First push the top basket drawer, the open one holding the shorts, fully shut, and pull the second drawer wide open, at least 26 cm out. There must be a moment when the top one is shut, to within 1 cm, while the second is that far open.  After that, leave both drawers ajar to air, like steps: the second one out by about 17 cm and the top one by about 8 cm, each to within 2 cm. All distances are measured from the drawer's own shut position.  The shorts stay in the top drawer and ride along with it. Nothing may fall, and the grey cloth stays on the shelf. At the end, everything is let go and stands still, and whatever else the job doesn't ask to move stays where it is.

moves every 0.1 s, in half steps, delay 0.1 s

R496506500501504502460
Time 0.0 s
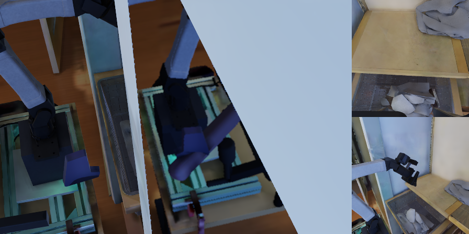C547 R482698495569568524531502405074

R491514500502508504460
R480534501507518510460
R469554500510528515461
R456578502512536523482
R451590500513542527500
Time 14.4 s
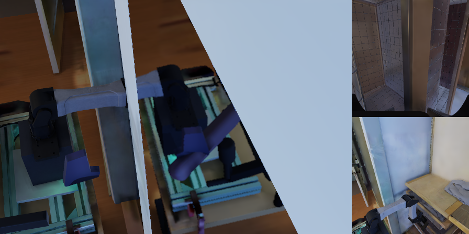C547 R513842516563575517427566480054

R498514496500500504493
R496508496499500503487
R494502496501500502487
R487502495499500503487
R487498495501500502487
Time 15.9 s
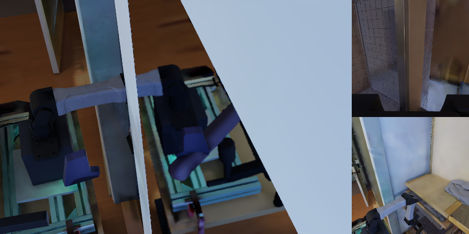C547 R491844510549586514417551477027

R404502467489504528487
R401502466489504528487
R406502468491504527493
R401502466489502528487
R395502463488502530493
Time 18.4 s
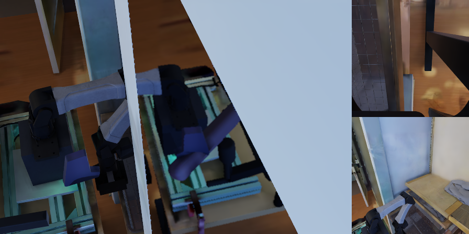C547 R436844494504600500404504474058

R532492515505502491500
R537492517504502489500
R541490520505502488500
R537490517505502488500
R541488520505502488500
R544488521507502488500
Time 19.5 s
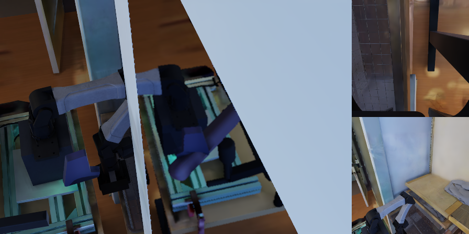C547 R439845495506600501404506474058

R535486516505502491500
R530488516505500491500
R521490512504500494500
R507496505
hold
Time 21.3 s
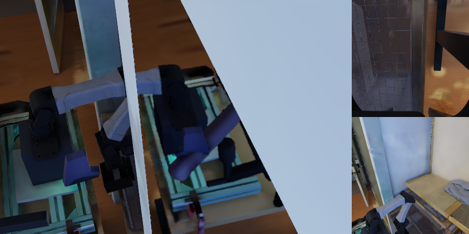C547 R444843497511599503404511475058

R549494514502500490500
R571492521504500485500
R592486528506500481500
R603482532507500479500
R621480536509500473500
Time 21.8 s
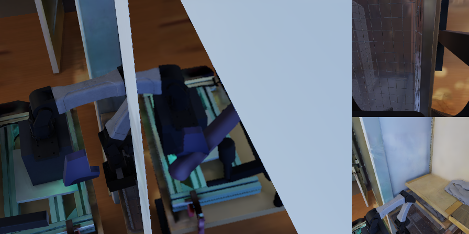C547 R446843498510599503404510474058

R638476541510500466500
R638474541511502463500
R656468545515502457500
R648468543515502459500
R635468538514502462500
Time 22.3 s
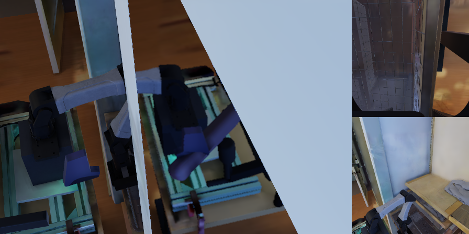C547 R451844500510599503404510473058

R646466542515502459500
R656464545515502457500
R646464544513502458500
R636464540514502460500
R648458543515504457500
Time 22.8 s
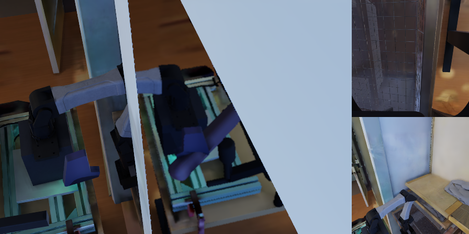C547 R458844502514599504405515473058

R636460540514502460500
R648458543515502457500
R640458540514502460500
R650454542515504457500
R638454539514504460500
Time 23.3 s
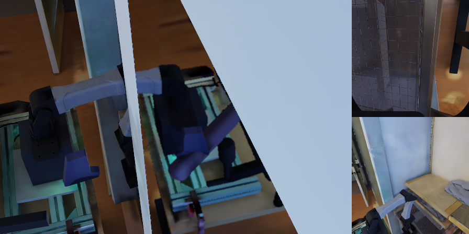C547 R464844504519598505406520473058

R638454539514504460500
R639452538514502462500
R635454538514502462500
R630452536514502462500
R611454530514502464505
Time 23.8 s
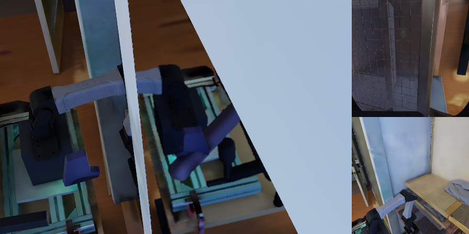C547 R471844505524597506407524474058

R593458525511502468505
R568464516510502471500
R542470508508502476500
R523472502507502479500
R504476496505502484500
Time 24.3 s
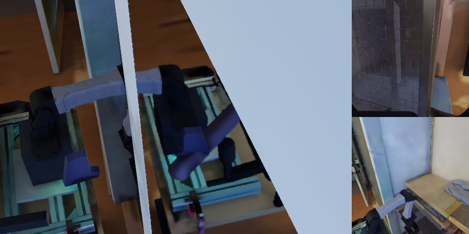C547 R473843506528596508408529474064

R504462496505502487500
R505448497504502489500
R525418505505502487500
R549394514506502481500
R570370519508502476500
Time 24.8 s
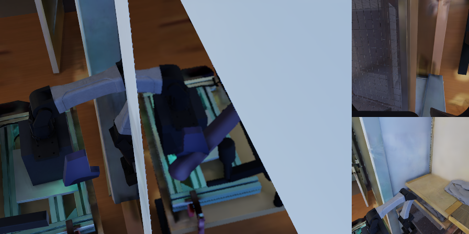C547 R466836503528596507408529474064

R577360520508502476500
R574358519506502477500
R568362516505502479500
R558368509503502483500
R552374506502502486500
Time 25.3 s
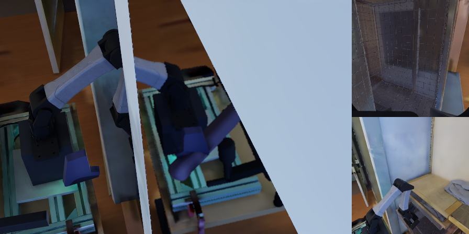C547 R479806508542590513413544476064

R545382505501502488500
R538388501500502491500
R530410497499500494500
R519428493498500496500
R508456489
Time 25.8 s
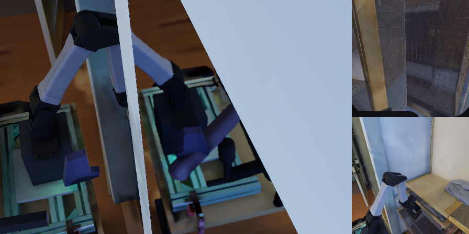C547 R488783511552584516419554478064

R505472487
R504484489
R506488490
R512488492
R517484494
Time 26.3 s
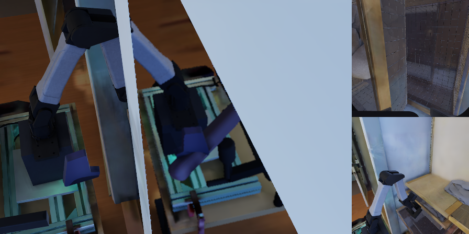C547 R487781510548586514417551478064

R520482495499500494500
R519484497501500493500
R516488501501500493500
R510494502
R507496501
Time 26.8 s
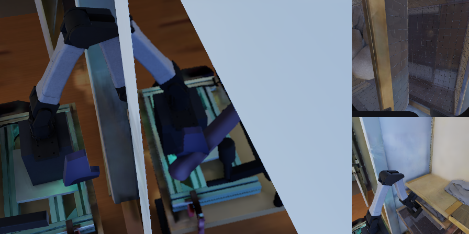C547 R488780510550586514417551478064

R507496501
R505496502
R505496502
R504498500
hold
hold
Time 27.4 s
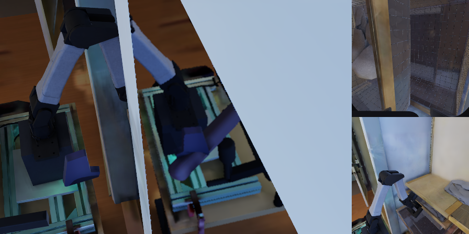C547 R489779510551585514418553478064

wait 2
R505502502501500497500
R513504503501500493500
R531506509505500482500
R546512513506500472500
R560524517510500466500
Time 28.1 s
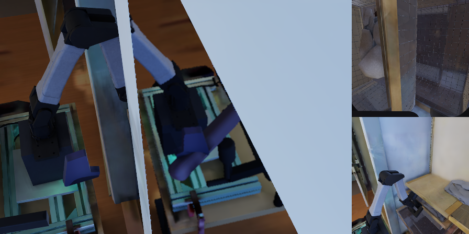C547 R493778511557581516422559479064

R569528517510500462500
R577526520510500462500
R580520521510500462500
R572520520508500467500
R562528516505500475500
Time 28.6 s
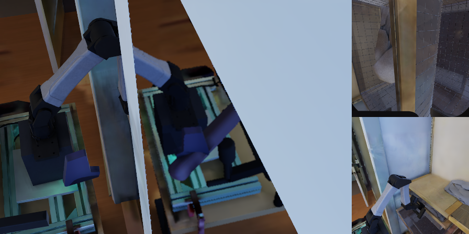C547 R506784514572567520436575483064

R538530510504500485500
R522532505501498493500
R504530500499498498493
R497528499499498503493
R493524499499500503487
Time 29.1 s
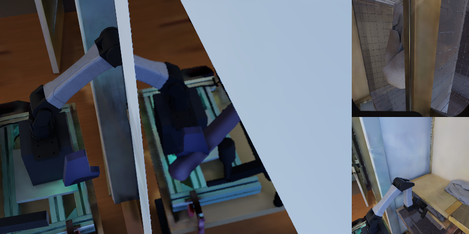C547 R513787516578559521443581484053

R493514499500500500487
R486516498500500504493
R490504498500500500487
R472510494497500508487
R459510489497500513487
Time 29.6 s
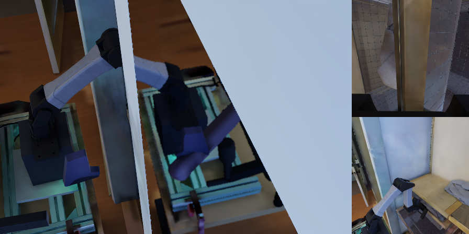C547 R513788516577560521442580484035

R440512483495500522487
R423514480493500530493
R414518475490502534487
R412522475489502537493
R409524474487502538493
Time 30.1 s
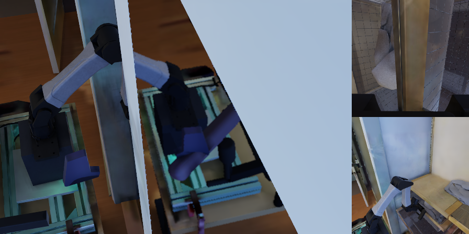C547 R504788514570568520434573482032

R405528471486502540493
R408528472487502538490
R413530474489502537490
R426532476489502532487
R434532479489500528487
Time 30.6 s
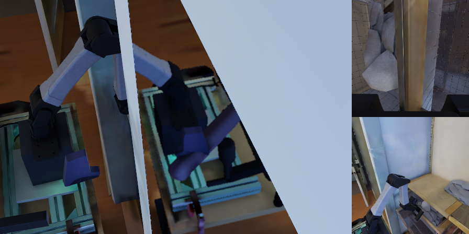C547 R493788511559579517424561479027

R449528483493500521540
R460522486493502517540
R477510494496502511540
R498492501499500503518
R500470504
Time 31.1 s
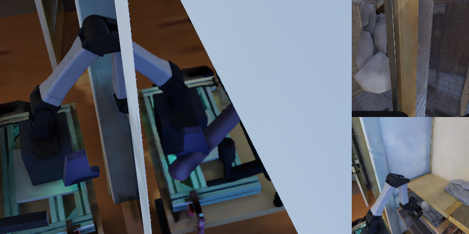C547 R491789510555582515421557478073

R496454504
R477430498
R455420491498500510500
R425422484496500515500
R409430478495500521500
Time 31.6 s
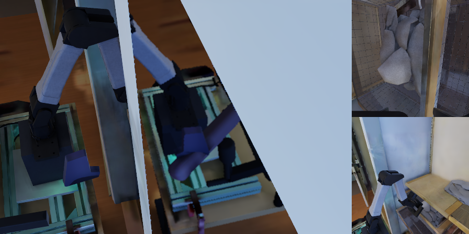C547 R493772510561578517425563480073

R404452476495500521500
R406470477494500523500
R420496482494500523500
R430512485494500523500
R442526491494500523500
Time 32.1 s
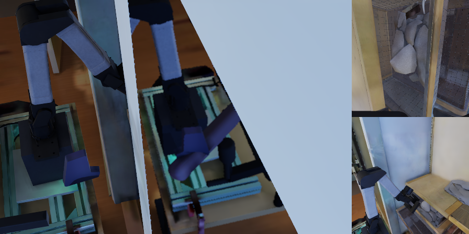C547 R485756507561577517425564480073

R450532494495500521500
R458532496495500518500
R463528498496500515500
R468526498497500513500
R469524500497500513500
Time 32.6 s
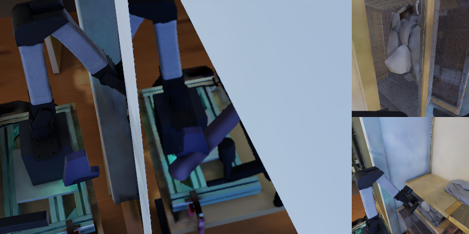C547 R481757507558580515422559479073

R473520500498500510500
R484514499499500507500
R495506498
hold
hold
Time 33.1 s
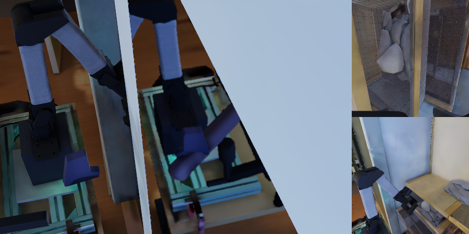C547 R478759506554583514420556478073

hold
hold
hold
hold
hold
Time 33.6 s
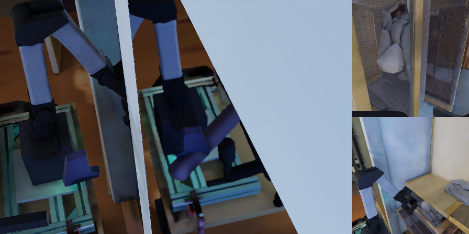C547 R478759506554583514420556478073

hold
hold
hold
hold
hold
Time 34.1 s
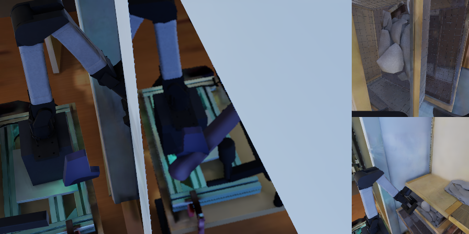C547 R478759506554583514420556478073

hold
hold
hold
hold
hold
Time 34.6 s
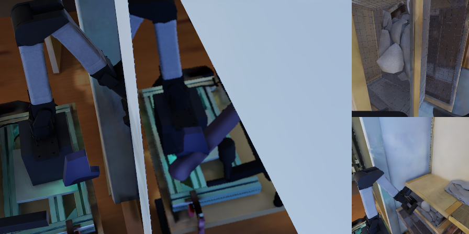C547 R478759506554583514420556478073

done
